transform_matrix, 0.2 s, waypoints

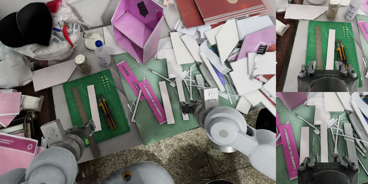R 356 -373 55, 45 -10 -89, -23 -97 0, 40. L 406 32 94, 47 -9 -88, -1 -100 9, 59. Camera 243 -123 766, 29 -11 -95, -34 -94 0
right matrix: 0.864 -0.231 0.447 0.356 -0.205 -0.973 -0.105 -0.373 0.459 -0.001 -0.889 0.055; gripper: 0.040
left matrix: 0.882 -0.012 0.470 0.406 0.033 -0.996 -0.088 0.032 0.469 0.093 -0.878 0.094; gripper: 0.059

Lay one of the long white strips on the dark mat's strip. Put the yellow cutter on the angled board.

right matrix: 0.867 -0.226 0.443 0.356 -0.200 -0.974 -0.106 -0.373 0.456 0.003 -0.890 0.054
left matrix: 0.915 0.087 0.395 0.417 0.080 -0.996 0.035 -0.025 0.396 0.000 -0.918 0.066; gripper: 0.051
